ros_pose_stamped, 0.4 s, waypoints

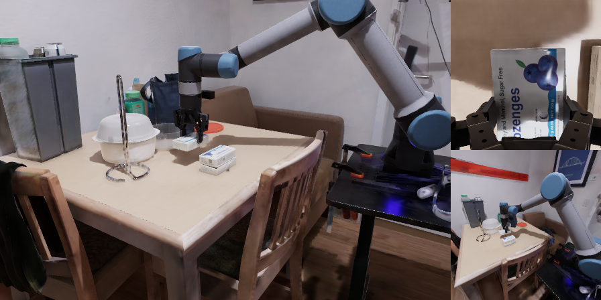R 678 274 84, 0 1 -100, -99 10 0, 60. Camera 45 1229 446, 44 -83 -34, -89 -46 0
pose: {position: {x: 0.6776, y: 0.2742, z: 0.0837}, orientation: {x: -0.670, y: 0.742, z: 0.004, w: 0.006}}
gripper: {position: 0.0600}

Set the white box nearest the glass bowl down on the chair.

pose: {position: {x: 0.6833, y: 0.2713, z: 0.0760}, orientation: {x: -0.670, y: 0.742, z: 0.006, w: 0.004}}
gripper: {position: 0.0606}
